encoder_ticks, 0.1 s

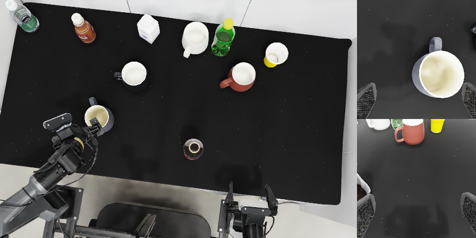R joints -3 -1 -28 3 64 -4, 104 -299 180, 86 2 -51, 3 -100 0, 100. L joints -42 64 -49 29 64 -81, 237 231 149, 49 13 -86, 48 -87 13, 100. Camera 122 -86 1299, 15 1 -99, 9 -100 0
2012,2038,1726,2082,2779,2005,100,1570,2772,1492,2379,2773,1127,100

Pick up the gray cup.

2012,2038,1726,2082,2779,2005,100,1509,2868,1463,2437,2779,989,100
